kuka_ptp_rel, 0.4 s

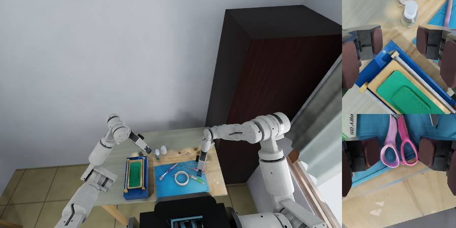R joints -136 -100 -83 95 3 38 -56, 470 -201 15, 0 0 -100, 90 -44 0, 53. L joints -146 -90 130 -100 -44 119 -16, 578 175 208, 19 -22 -96, -74 -67 0, 60. Camera -77 33 1257, 67 -4 -74, -10 -99 -3

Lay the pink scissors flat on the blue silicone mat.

R: PTP_REL {A1 0.06, A2 -0.02, A3 0.00, A4 0.06, A5 0.04, A6 -0.15, A7 0.09}
R: GRIP(51.8)
L: GRIP(60.0)
